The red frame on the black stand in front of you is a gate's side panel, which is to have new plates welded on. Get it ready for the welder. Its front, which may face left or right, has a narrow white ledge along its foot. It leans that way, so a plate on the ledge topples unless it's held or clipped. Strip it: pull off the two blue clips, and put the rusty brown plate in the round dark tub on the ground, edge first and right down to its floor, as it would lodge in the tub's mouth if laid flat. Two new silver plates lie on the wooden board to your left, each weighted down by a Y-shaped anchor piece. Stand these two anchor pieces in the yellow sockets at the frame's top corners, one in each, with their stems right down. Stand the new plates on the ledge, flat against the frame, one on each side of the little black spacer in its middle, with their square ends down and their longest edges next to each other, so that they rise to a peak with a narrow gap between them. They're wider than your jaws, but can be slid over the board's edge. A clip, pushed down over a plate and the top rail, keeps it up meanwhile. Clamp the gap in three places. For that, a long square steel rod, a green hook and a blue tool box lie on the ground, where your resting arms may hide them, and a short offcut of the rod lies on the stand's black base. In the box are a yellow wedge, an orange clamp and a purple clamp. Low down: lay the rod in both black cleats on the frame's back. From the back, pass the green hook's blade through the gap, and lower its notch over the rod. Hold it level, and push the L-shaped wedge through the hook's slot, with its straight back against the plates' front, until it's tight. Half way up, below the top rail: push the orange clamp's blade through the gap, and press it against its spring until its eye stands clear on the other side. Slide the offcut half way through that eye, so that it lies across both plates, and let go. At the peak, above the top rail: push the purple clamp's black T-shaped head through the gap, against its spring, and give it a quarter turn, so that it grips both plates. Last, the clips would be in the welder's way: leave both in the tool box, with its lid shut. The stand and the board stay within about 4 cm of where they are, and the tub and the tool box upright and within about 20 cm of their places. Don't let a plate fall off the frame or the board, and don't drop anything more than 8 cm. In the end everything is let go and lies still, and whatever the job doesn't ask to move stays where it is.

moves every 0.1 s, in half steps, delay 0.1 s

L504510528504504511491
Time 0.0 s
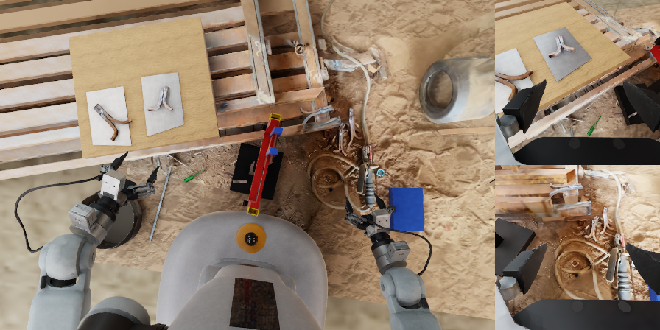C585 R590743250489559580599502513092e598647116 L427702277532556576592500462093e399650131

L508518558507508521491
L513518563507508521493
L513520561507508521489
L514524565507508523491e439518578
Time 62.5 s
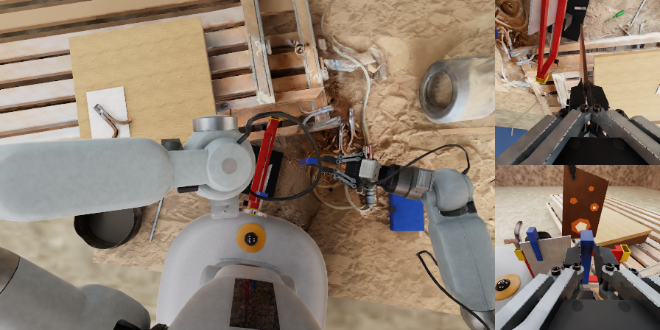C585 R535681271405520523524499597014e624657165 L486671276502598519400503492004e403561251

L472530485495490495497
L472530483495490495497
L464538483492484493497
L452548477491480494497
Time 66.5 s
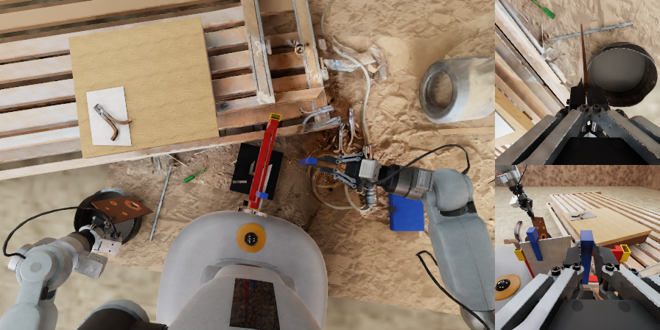C585 R535681271405520523524499597014e624657165 L394730231502596528458526413004e395625125

L449508472516490507497
L437514456514486507497
L462508475509492504497
L460508474507492505497
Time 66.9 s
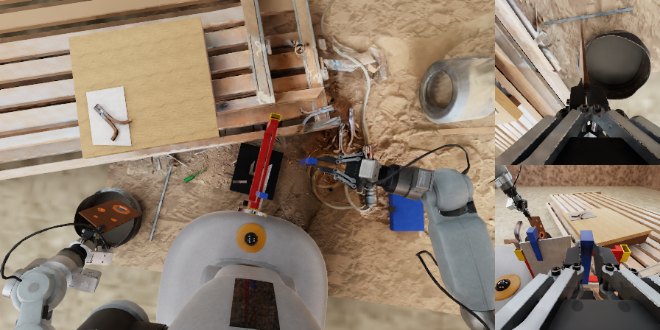C585 R535681271405520523524499597014e624657165 L386733224496594534463530412004e405623119

L451508472514490507497
L440514458514486507497e535468480
L461510471509492504497e507464494
L464506475505494505497
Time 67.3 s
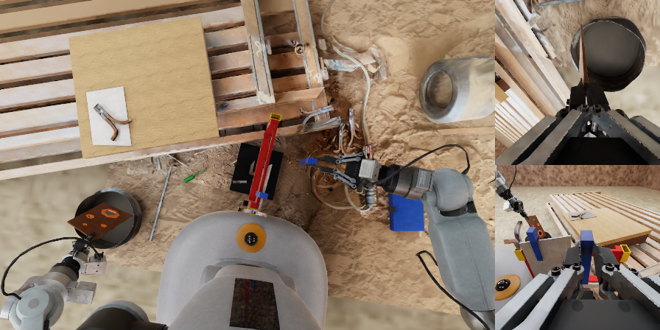C585 R535681271405520523524499597014e624657165 L377735218490591541468536413004e411620115

L468504484509494504497
L467504480507494505497e500476500
L472502485505496505497e487468505
L478500490505498503497
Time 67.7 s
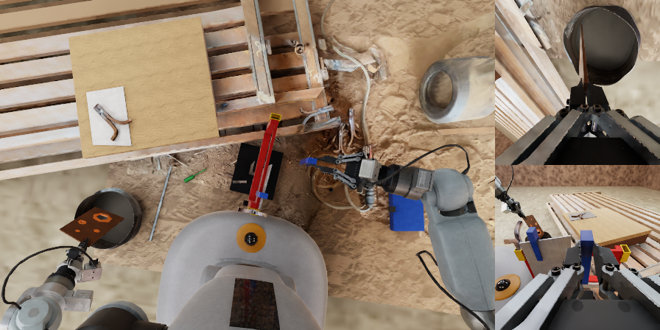C585 R535681271405520523524499597014e624657165 L372737214486588545470540413004e412617115

L482500494505498503497
L484498493
L487498497505498503497e483474508
L485496499505498503497e478470511
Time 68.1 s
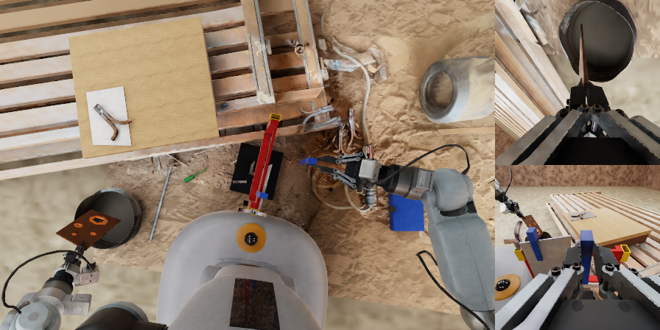C585 R535681271405520523524499597014e624657165 L369737213484587547472542414004e411614115

L487498495502498502497
L487496499
L490496502
L495494503e493488504
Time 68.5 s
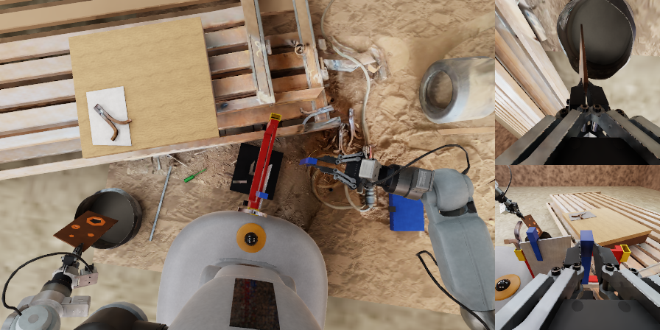C585 R535681271405520523524499597014e624657165 L367738211484587547473541413004e409612116

L497494505e493488504
L497494507
L498494509
L495492507
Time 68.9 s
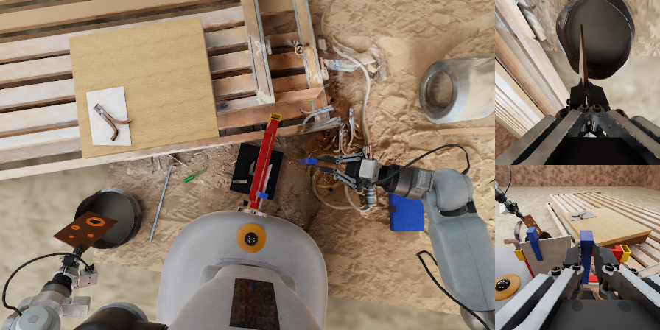C585 R535681271405520523524499597014e624657165 L367738211484587547473542413004e408611116

L495494507
L499496504
hold
hold
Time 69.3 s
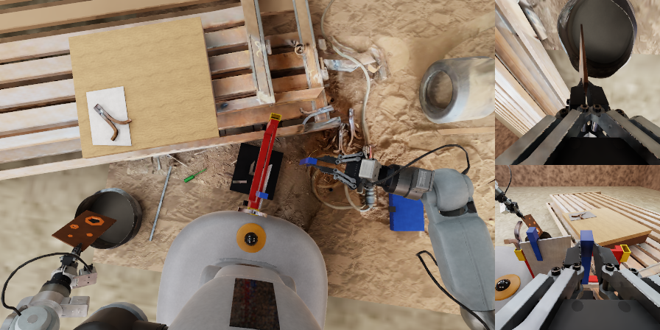C585 R535681271405520523524499597014e624657165 L367737212483586547472542414004e408612116

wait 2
L500530500510500498497
L500560500518500496497
L497564488513498493497
L493562487513498493497e480536512
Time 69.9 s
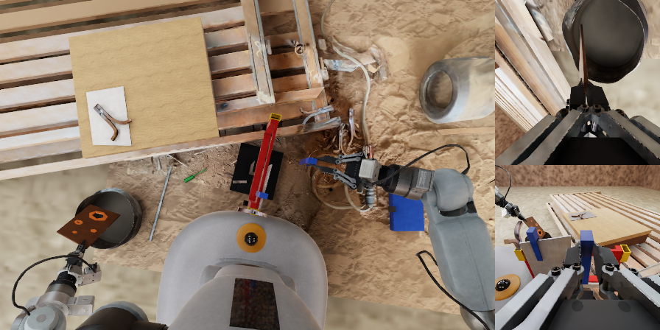C585 R535681271405520523524499597014e624657165 L367745213486582556473551418004e408618117

L496570493517498494497e477546515
L499564488511498496497
L497564484513500495497
L494568489521500493497
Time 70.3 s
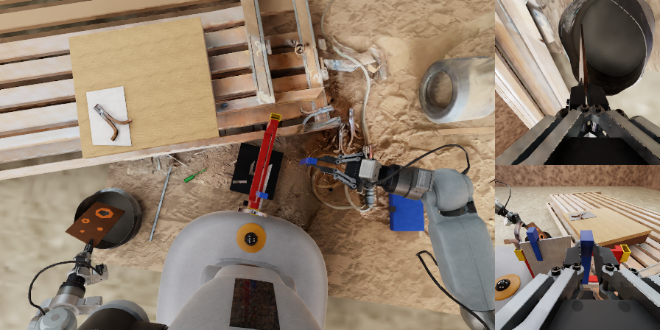C585 R535681271405520523524499597014e624657165 L367756213489574566475562426004e406627119

L494556483511498494497
L493550475511498494497e489542517
L494546483517500494497e488550521
L493550479513500495497
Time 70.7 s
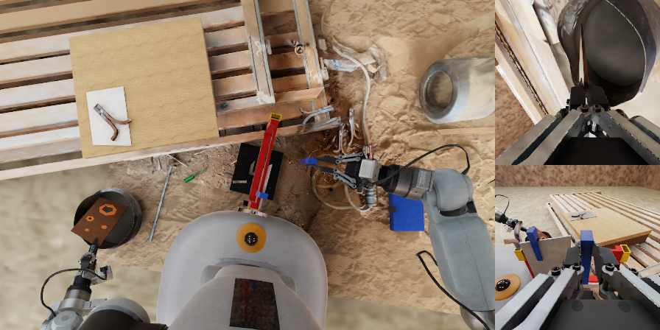C585 R535681271405520523524499597014e624657165 L367766211492565575478573435004e405638122

L493542479509500496497
L495534485507498496497
L497530488505498497497
L500524490505500497497
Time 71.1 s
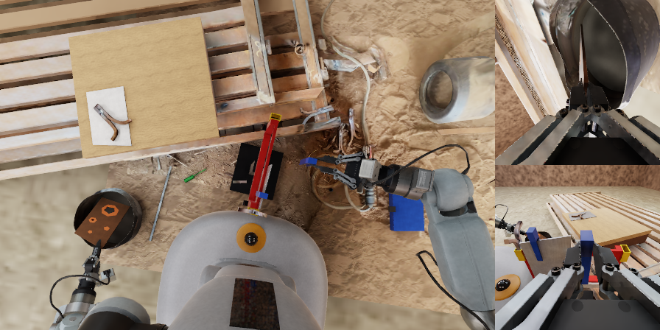C585 R535681271405520523524499597014e624657165 L365772209493560580480578440004e405646125

L500520490505500497497
L498518492
L499516494503500497497
L501514496
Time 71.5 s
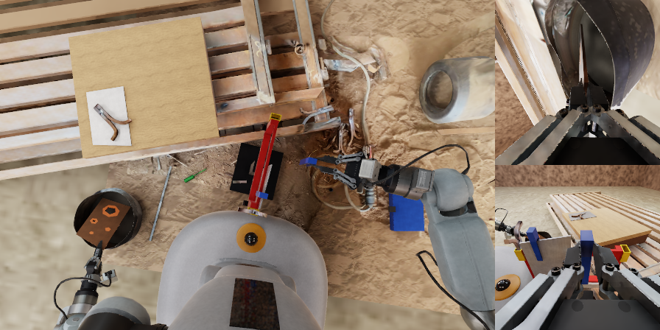C585 R535681271405520523524499597014e624657165 L365775208494557582481580443004e405651127

L501518494503500497497
L501512496
L502508498
hold
